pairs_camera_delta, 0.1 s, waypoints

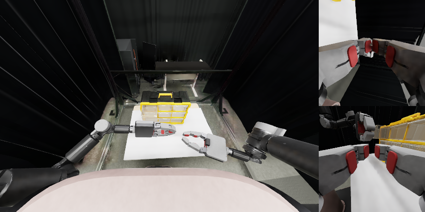R 169 215 633, -93 -25 26, 36 -70 62, 24. L 107 165 603, 98 7 17, 18 -66 -73, 10. Base. Camera 807, 0 -66 -75

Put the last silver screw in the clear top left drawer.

R: position x=+0 y=-1 z=+0 rotation rx=+0.0 ry=-0.1 rz=-0.1 grip=-1 | L: position x=-2 y=-2 z=-2 rotation rx=+0.1 ry=+0.6 rz=+0.1 grip=+1 | base forward=+0 left=-1 turn_left=+0.0
